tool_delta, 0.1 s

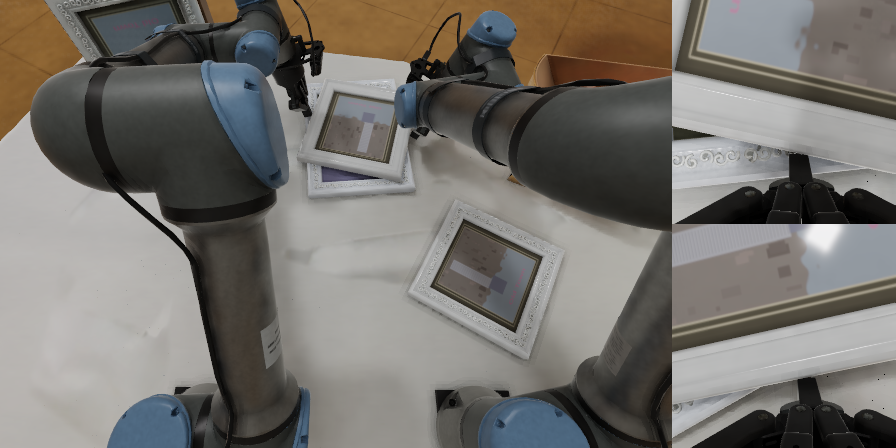R 195 703 584, -26 96 6, 43 6 90, 0. L -86 701 657, 26 96 -6, -4 -5 -100, 0. Camera 745, -1 91 43, 100 1 0

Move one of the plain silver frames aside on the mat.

R506498494500500500500 L504502496499500500499
